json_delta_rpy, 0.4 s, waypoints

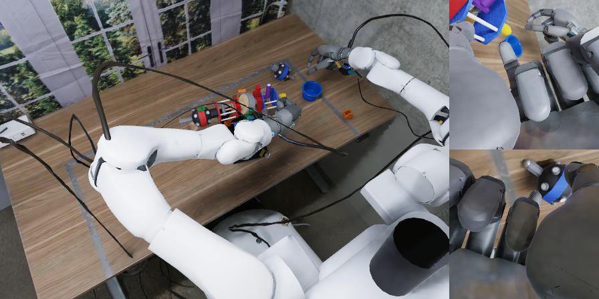R 574 -489 127, 18 38 -91, -67 72 17, 33, tips -60 -132 236, -57 -175 237, -24 -130 145, -1 -129 144, 15 -131 138. L 435 -183 249, 90 -28 -35, -29 -96 3, 32, tips -56 148 222, -56 189 221, -26 152 124, -7 162 127, 13 158 114. Camera -15 290 1093, 42 -27 -87, -54 -84 0

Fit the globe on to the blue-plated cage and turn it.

{"right": {"position": {"x": 60.9, "y": -11.5, "z": -93.0}, "rotation": {"roll": -7.2, "pitch": -5.8, "yaw": 4.6}, "grip": 0.37, "thumb": {"thumb_x": 0.0, "thumb_y": -0.1, "thumb_z": 0.0}, "index": {"index_x": 0.1, "index_y": 0.3, "index_z": -0.1}, "ring": {"ring_x": 0.0, "ring_y": 0.1, "ring_z": 0.1}, "little": {"little_x": 0.0, "little_y": 0.0, "little_z": -0.1}}, "left": {"position": {"x": -0.1, "y": 0.0, "z": 0.2}, "grip": 0.36, "thumb": {"thumb_x": 0.0, "thumb_y": 0.2, "thumb_z": 0.0}, "index": {"index_x": 0.2, "index_y": -0.5, "index_z": -0.1}, "middle": {"middle_x": 0.0, "middle_y": 0.0, "middle_z": 0.1}}}
